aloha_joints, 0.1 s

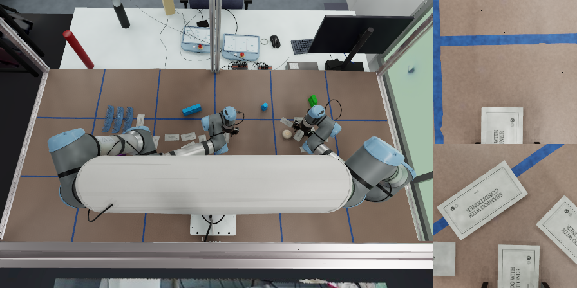R joints 55 -86 88 -62 124 81, 489 -563 20, 0 0 -100, -60 -80 0, 59. L joints -28 -157 -54 -102 -109 -69, 479 -85 20, 1 0 -100, -5 -100 0, 59. Camera -160 4 1564, 35 -1 -94, -1 -100 1
[-0.488, -2.740, -0.941, -1.778, -1.898, -1.211, 0.67, 0.963, -1.502, 1.530, -1.083, 2.170, 1.415, 0.67]

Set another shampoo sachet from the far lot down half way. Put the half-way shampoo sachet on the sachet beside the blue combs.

[-0.485, -2.725, -0.955, -1.780, -1.896, -1.214, 0.66, 0.959, -1.501, 1.506, -1.058, 2.168, 1.425, 0.66]
